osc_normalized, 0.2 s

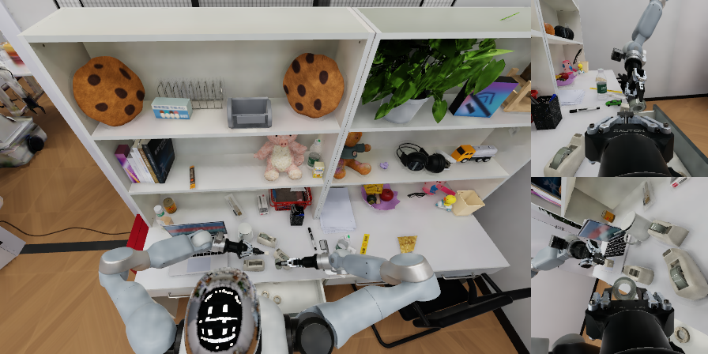R 340 -169 136, 15 89 -43, 28 -46 -84, 49. L 387 -90 160, -12 -96 -26, -99 12 0, 3. Camera -108 -64 1288, 65 -4 -75, -4 -100 2

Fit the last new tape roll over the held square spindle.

[0.121, 0.026, 0.113, 0.171, 0.070, -0.119, 0.87, 0.000, 0.000, 0.000, 0.000, 0.000, 0.000, 1.00]
